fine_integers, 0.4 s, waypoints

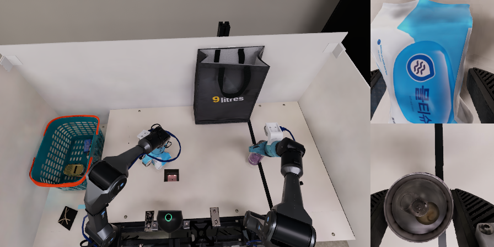R 288 -364 295, 45 0 -89, -1 -100 -1, 56. L 331 110 185, 13 20 -97, 76 -65 -3, 84. Camera -87 -21 1114, 54 -2 -84, -5 -100 -1
28774,-36364,29524,-30528,223,-7262,5648,33105,10957,18521,-27280,-12389,-3035,8442

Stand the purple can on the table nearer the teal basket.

29989,-22105,32790,-29738,-4402,-6096,1528,33332,23956,27975,-28696,-10754,-3473,4367
